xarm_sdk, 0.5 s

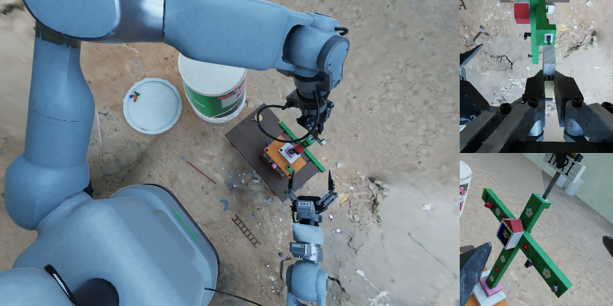R 489 -114 506, 74 64 -19, 63 -58 52, 100. L 547 -44 565, 2 -50 -87, 100 3 0, 9. Camera 274 3 1205, 9 11 -99, 77 -64 0
right.set_servo_cartesian([489.0, -113.7, 505.8, 110.3, -56.3, 113.8])
right.set_gripper_position(839)
left.set_servo_cartesian([546.6, -44.3, 565.2, 179.7, 30.0, 91.3])
left.set_gripper_position(74)

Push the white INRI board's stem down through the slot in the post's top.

right.set_servo_cartesian([489.0, -113.7, 505.8, 110.2, -56.3, 113.8])
right.set_gripper_position(850)
left.set_servo_cartesian([546.7, -42.8, 553.7, 180.1, 30.4, 92.1])
left.set_gripper_position(0)
